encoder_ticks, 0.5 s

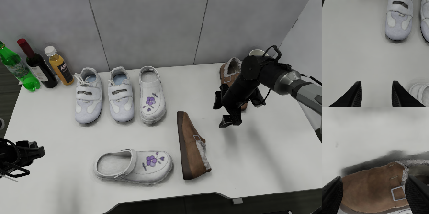R joints 15 107 -78 13 68 97, 337 -184 137, -5 20 -98, -100 0 5, 66. L joints 24 48 -41 -15 51 22, 228 355 251, 61 6 -79, 11 -99 1, 32. Camera 26 43 712, 53 -5 -84, -9 -100 0
2213,3269,1156,2198,2820,3153,66,2316,2598,1576,1876,2625,2302,32

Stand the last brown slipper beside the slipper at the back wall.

2143,3217,1271,2334,2819,3260,61,2316,2598,1576,1876,2625,2302,32
